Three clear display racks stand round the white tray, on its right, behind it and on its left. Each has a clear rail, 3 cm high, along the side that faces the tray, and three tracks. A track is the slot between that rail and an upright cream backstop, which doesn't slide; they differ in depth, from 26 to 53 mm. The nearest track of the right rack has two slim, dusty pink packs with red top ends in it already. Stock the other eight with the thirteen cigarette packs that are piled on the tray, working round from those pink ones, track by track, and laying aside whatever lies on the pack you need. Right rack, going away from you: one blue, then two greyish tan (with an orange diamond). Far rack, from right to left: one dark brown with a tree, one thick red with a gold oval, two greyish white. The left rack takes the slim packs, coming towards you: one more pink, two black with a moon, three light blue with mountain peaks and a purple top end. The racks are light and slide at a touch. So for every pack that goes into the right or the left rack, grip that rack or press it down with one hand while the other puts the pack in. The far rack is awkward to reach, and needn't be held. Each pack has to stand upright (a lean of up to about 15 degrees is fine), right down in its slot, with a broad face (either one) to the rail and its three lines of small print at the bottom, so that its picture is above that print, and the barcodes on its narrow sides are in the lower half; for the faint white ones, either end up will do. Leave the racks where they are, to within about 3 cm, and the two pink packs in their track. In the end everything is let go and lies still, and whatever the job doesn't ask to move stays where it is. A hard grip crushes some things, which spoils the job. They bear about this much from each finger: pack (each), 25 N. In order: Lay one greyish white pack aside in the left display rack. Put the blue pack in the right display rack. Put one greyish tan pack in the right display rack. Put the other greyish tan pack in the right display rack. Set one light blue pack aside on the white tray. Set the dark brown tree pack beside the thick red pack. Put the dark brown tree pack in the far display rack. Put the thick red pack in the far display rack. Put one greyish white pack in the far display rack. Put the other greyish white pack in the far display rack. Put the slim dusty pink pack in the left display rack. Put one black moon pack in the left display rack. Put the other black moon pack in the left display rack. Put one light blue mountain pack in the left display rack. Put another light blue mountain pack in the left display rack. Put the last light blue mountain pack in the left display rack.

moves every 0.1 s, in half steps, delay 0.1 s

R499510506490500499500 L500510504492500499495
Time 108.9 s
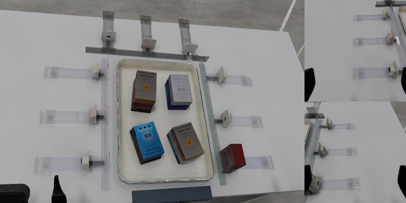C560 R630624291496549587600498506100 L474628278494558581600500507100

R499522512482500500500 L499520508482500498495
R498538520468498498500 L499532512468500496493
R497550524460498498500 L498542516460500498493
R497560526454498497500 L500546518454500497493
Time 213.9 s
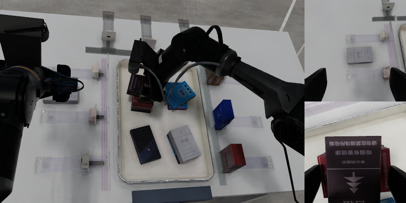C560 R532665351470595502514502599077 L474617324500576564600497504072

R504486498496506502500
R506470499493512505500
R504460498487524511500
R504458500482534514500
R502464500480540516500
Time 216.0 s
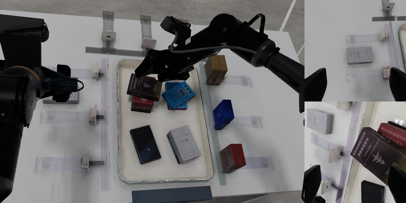C560 R533650347439579497576559526077 L474617324500576564600497504072

R508500501469540511500
R508500501467540510500
R508500501467540510500
R510502499467540508500
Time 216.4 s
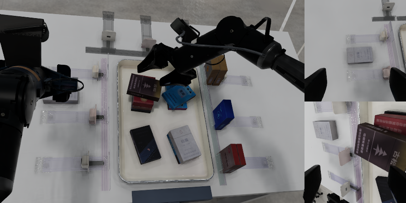C560 R534649345434575498575566498077 L474617324500576564600497504072

R510502499467540508500
R512504499467540508500
R512506499465540508500
R514506500465540508500
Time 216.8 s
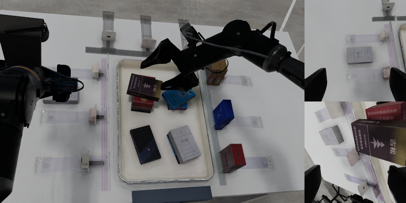C560 R535649344431572500569566471077 L474617324500576564600497504072

R514506500465540508500
R514506500465540508500
R514508500465540508500
R516510500465540508500
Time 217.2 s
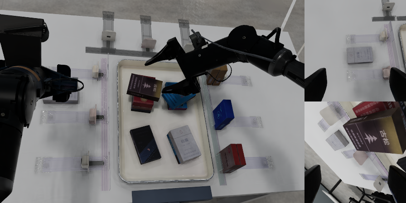C560 R536649343428570502557561445077 L474617324500576564600497504072

R516510500465538506500
R518510500465538506500
R518510500465538508500
R520512500463540508500
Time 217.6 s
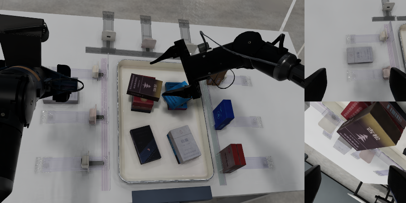C560 R538649342427568505542551425077 L474617324500576564600497504072

R520514500463540508500
R520514500463538508500
R520516498463538508500
R522516498463538508500
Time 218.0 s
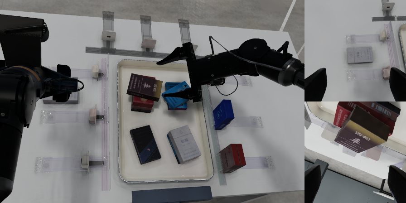C560 R540650342425566509522537410077 L474617324500576564600497504072

R522516498463538508500
R516512500473526505500
R516512500477524504500
R516512498477524504500
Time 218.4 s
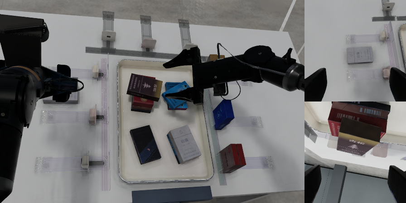C560 R542650342425565512504522402077 L474617324500576564600497504072

R517514496475524503500
R516516498475526505500
R518516498475526505500
R516514498477522504500
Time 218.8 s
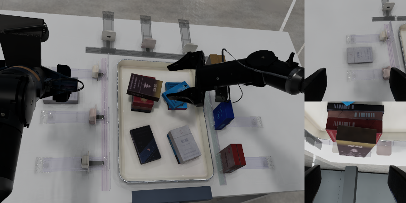C560 R544651342425565514491511401077 L474617324500576564600497504072

R512510497484514502500
R506508497490506501500
R504508496494504501500
R502508496
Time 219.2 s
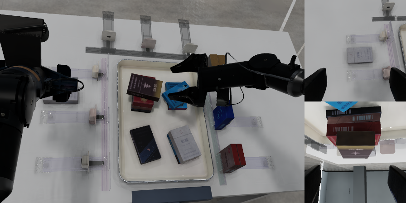C560 R545652342425565516484505401077 L474617324500576564600497504072

R504508496
R502506496
R502504498
hold
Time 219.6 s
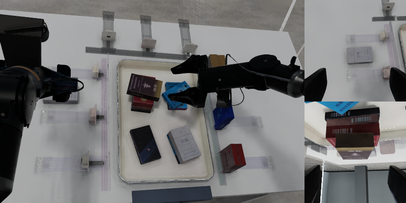C560 R546652342425565515483503402077 L474617324500576564600497504072

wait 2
R492510501
R484518502
R477528504
R475532505
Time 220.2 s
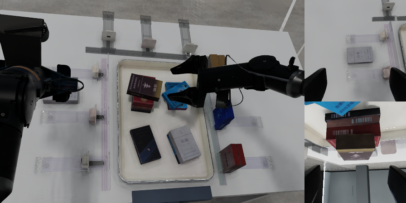C560 R545653342425565516481502402077 L474617324500576564600497504072

R471530505
R471528507
R471526507
R473526507
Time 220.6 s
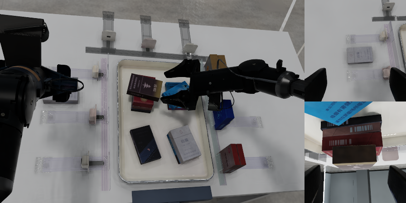C560 R542659342426565515481501402077 L474617324500576564600497504072

R477522505
R479518504
R481514504
R481512504
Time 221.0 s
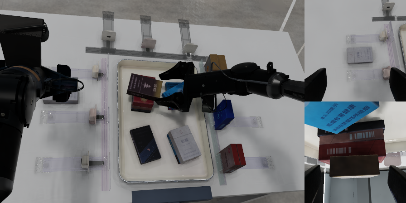C560 R539662343426565515481501402077 L474617324500576564600497504072

R485508504
R490504503
R492502503504496500495
R492502503504496500495
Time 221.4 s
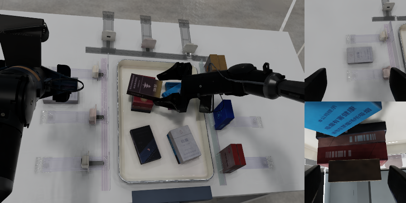C560 R538663343426565515481501402076 L474617324500576564600497504072

R492502501504496500493
R494500501502496500493
R494500499502496500493
R496500500500498500493
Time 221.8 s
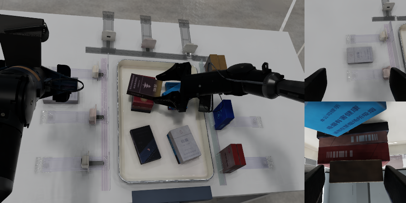C560 R538664344425565516481502402067 L474617324500576564600497504072

R496502496500498500493
R498500496500498500493
R500500498500498500493
R500500498500500500493
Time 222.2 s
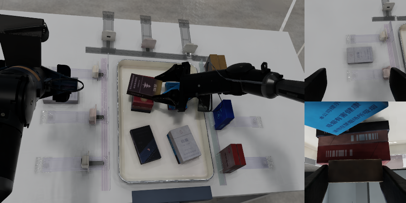C560 R537664343425565516482503402057 L474617324500576564600497504072

R500500498500500500493
R500500500500500500493
R500500500500500500495
R500500498500500500495
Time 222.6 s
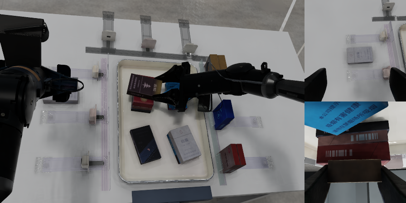C560 R537664343425565515482503402053 L474617324500576564600497504072

R502478498502498498506
R502456498504496498500
R506444497511488493500
R510440497519480490500
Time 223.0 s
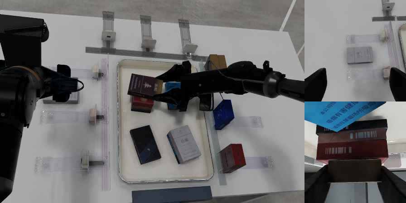C560 R538661343426566515484504401053 L474617324500576564600497504072

R514452498528474487500
R518464498530470483500
R520472502532470481500
R521474506534470482500
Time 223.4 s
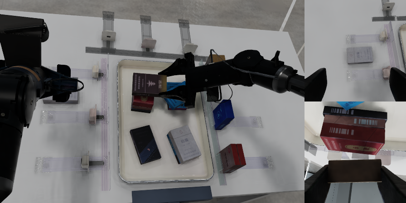C560 R540656342429569512500517402053 L474617324500576564600497504072

R519474508536470482500
R519474510536468482500
R519472514536468480500
R518472516536468480500
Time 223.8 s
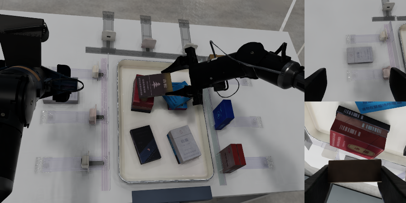C560 R544654343434574512520533408053 L474617324500576564600497504072

R518472518536470480500
R518472520536470480500
R516470522537472478500
R515468524539472478500
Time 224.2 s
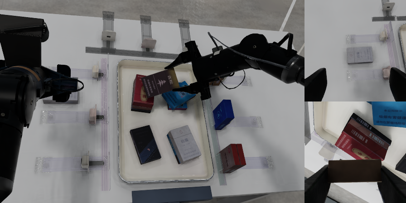C560 R547652346441579515540545420053 L474617324500576564600497504072

R517466528539472478500
R517466530539472478500
R518466534537472476500
R520466534537472474500
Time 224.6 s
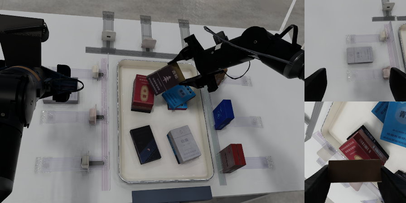C560 R551649350448583520558551437053 L474617324500576564600497504072

R522466539537474474500
R524468539537474472500
R526470541537474472500
R527470543535476472500
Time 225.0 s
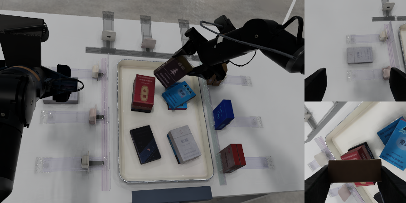C560 R555645356457586528574551457053 L474617324500576564600497504072

R529472546536476470500
R531472548534476468500
R533474550534476466500
R535476550532478465500
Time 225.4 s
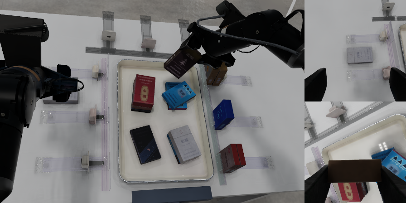C560 R560642363467586538587544477053 L474617324500576564600497504072

R537476550532478465500
R536474552530478463500
R537474550528480465500
R533476546524484468500
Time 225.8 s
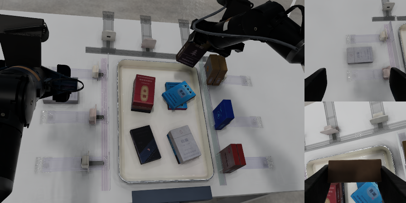C560 R567638371478585547596528494053 L474617324500576564600497504072

R528480537521486472500
R517486526514490481500
R515486524512492485500
R512486521512494487500
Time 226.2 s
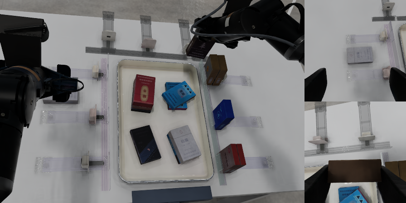C560 R571636376486584553599514503053 L474617324500576564600497504072

R514484522512494487500
R514484522511494489500
R514486522511494489500
R514486522511494489500
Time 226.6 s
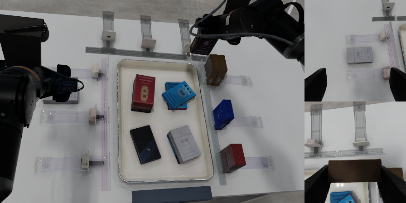C560 R573635378490583555600508506053 L474617324500576564600497504072

R512486519509494489500
R506486517509496493500
R503488512506498497500
R501490510
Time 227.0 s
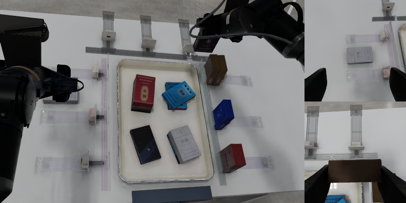C560 R574635380493582557600502509053 L474617324500576564600497504072

R501490508
R501490508
R501492508
R499492506
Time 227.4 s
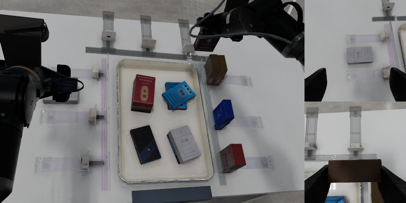C560 R575634380493582557600502509053 L474617324500576564600497504072

R498494504
R498496502
hold
hold
